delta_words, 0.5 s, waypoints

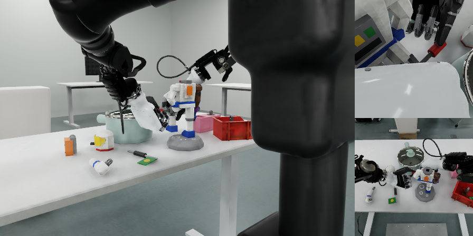R -16 171 919, -20 74 -64, -96 -1 29, 22, tips -67 134 179, -67 172 195, -65 125 142, -84 131 131, -103 137 119. L -65 139 893, 21 0 98, 2 100 0, 14, tips 38 118 194, 42 166 209, 45 124 155, 66 127 146, 87 134 139. Camera 254, 0 18 98, 100 0 0

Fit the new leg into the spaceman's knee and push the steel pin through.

R away 1 close 22i500500500 L right 9 away 5 ccw 1 close 14t500500500i500500500m500500500
